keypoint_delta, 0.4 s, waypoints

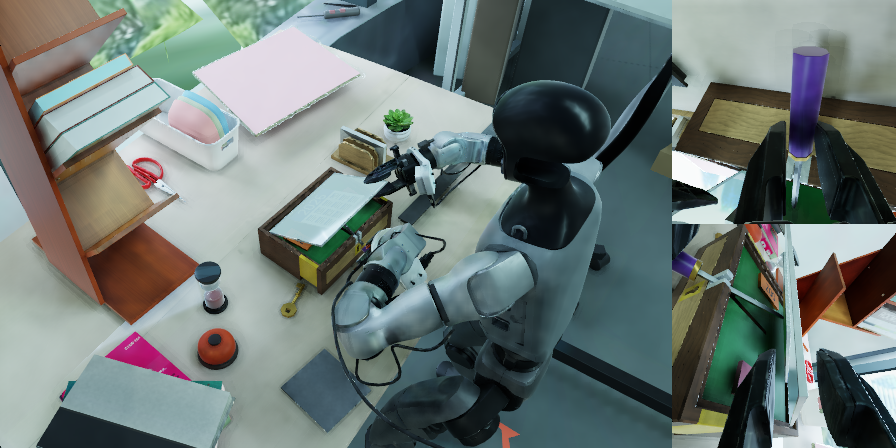R 69 890 852, -88 17 -45, -31 -92 26, 26. L 71 963 748, -24 81 53, -71 23 -67, 16. Camera 1012, 0 76 65, 100 0 0

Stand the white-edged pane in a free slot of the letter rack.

R495501497499499501501507498 L500500500511496510489504489
